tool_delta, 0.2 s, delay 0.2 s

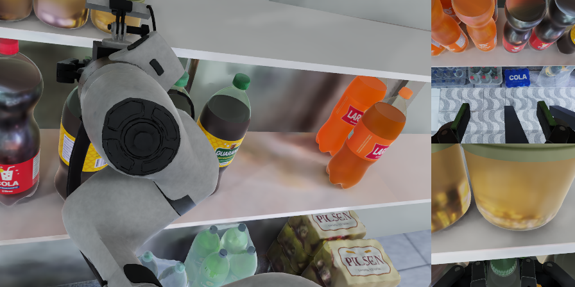R -76 372 557, -25 40 88, 96 -2 28, 32. L -306 318 255, -15 89 44, 94 -1 34, 85. Camera 718, 21 64 74, 95 -31 0

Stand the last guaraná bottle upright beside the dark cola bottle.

R507496500501501500468
